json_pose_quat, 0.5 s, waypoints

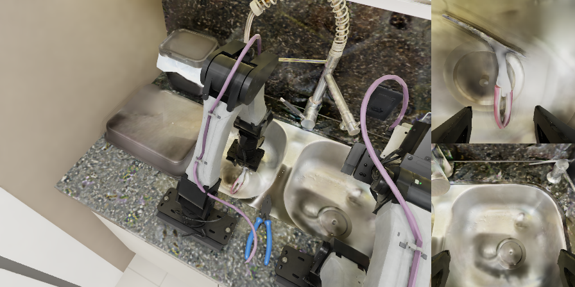R 232 -168 357, 71 0 -71, 0 -100 0, 89. L 255 135 77, 1 1 -100, 1 -100 -1, 50. Camera -200 -4 876, 51 27 -82, 47 -88 0
{"right": {"position": [0.232, -0.168, 0.357], "rotation": [0.001, -0.924, -0.002, -0.384], "gripper": 0.089}, "left": {"position": [0.255, 0.135, 0.077], "rotation": [0.003, -1.000, -0.006, -0.007], "gripper": 0.050}}

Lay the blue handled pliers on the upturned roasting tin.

{"right": {"rotation": [0.001, -0.923, -0.002, -0.384]}, "left": {"position": [0.228, 0.119, 0.216], "rotation": [0.003, -1.000, -0.016, 0.007]}}
